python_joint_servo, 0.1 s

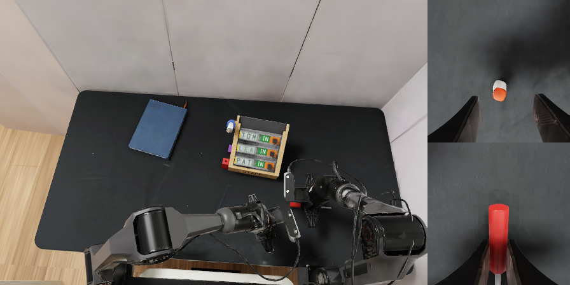R joints 6 97 -34 3 31 -85, 224 -272 25, 0 5 -100, 100 -3 -1, 13. L joints -72 122 -83 1 41 0, 146 -134 68, 8 -25 -96, -95 -31 0, 47. Camera -15 18 1012, 41 2 -91, 5 -100 1
right.servo_j([0.100, 1.692, -0.592, 0.053, 0.536, -1.484])
right.gripper.move(0.013)
left.servo_j([-1.264, 2.127, -1.452, 0.020, 0.713, -0.006])
left.gripper.move(0.047)

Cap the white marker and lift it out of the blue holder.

right.servo_j([-0.014, 1.699, -0.643, 0.053, 0.578, -1.602])
right.gripper.move(0.000)
left.servo_j([-1.255, 2.141, -1.458, 0.017, 0.705, 0.002])
left.gripper.move(0.038)
